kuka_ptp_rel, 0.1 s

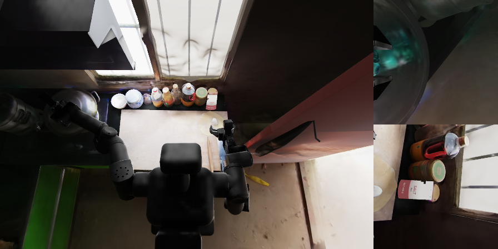R joints 23 -9 -10 -161 -21 82 -2, 359 -227 260, 80 12 -58, 14 -99 0, 107. L joints -57 24 62 -51 -53 47 -21, 484 790 240, 50 57 -66, 76 -65 1, 36. Camera -3 -21 1403, 30 0 -95, 1 -100 0

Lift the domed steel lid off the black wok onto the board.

L: PTP_REL {A1 1.24, A2 -1.82, A3 -1.52, A4 -5.46, A5 -1.87, A6 2.90, A7 -4.81}
L: GRIP(0.0)
